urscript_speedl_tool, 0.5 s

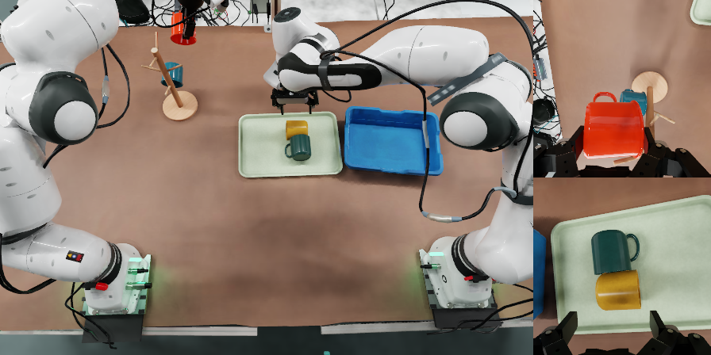R 83 922 596, 13 98 -18, -99 15 7, 89. L -261 716 772, -37 92 12, 13 17 -98, 71. Camera 1043, -2 93 37, 100 2 0

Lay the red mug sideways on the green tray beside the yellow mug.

speedl(in_tool([0.006, -0.039, -0.003, 0.01, -0.03, 0.71]), a=5) # right
rq_move(0) # right
speedl(in_tool([0.082, 0.090, 0.001, -0.16, 0.35, 0.05]), a=5) # left
rq_move(166) # left
